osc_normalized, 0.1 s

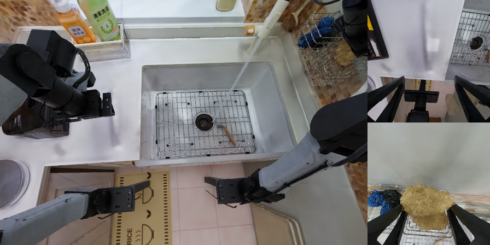R 381 -531 282, 5 -79 -62, -100 -9 4, 73. L 256 228 156, 7 1 -100, 11 -99 0, 96. Camera 77 -12 583, 31 -5 -95, -7 -100 3

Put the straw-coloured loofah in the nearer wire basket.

[-0.002, -0.004, -0.049, 0.003, -0.008, -0.017, -0.38, 0.000, 0.000, 0.000, 0.000, 0.000, 0.000, -0.97]
